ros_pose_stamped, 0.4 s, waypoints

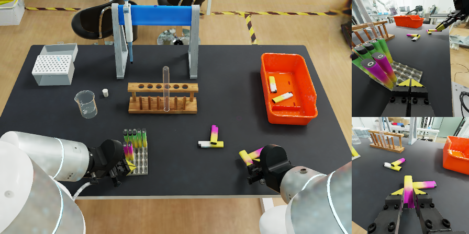R 548 -225 39, 69 30 -66, 39 -92 -1, 21. L 550 138 20, 31 -64 -71, -90 -43 -1, 0. Camera 66 24 859, 63 -2 -78, -2 -100 1
right_pose: {position: {x: 0.5485, y: -0.2253, z: 0.0390}, orientation: {x: -0.894, y: -0.180, z: -0.402, w: 0.086}}
right_gripper: {position: 0.0209}
left_pose: {position: {x: 0.5498, y: 0.1382, z: 0.0204}, orientation: {x: 0.778, y: -0.497, z: 0.327, w: 0.201}}
left_gripper: {position: 0.0000}

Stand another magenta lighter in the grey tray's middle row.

right_pose: {position: {x: 0.5483, y: -0.2210, z: 0.0726}, orientation: {x: -0.892, y: -0.183, z: -0.402, w: 0.091}}
right_gripper: {position: 0.0122}
